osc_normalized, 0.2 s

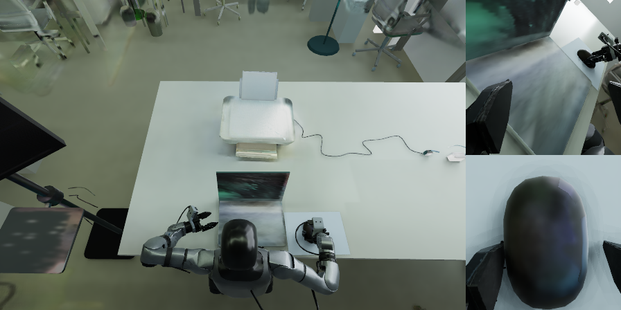R 169 -357 17, 41 0 -91, 0 -100 0, 79. L 195 133 146, 42 -88 -22, -67 -47 58, 79. Camera -92 21 1204, 51 2 -86, 3 -100 -1

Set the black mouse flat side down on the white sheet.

[-0.029, -0.006, 0.063, -0.008, -0.001, -0.002, -1.00, 0.000, 0.000, 0.000, 0.000, 0.000, 0.000, -1.00]
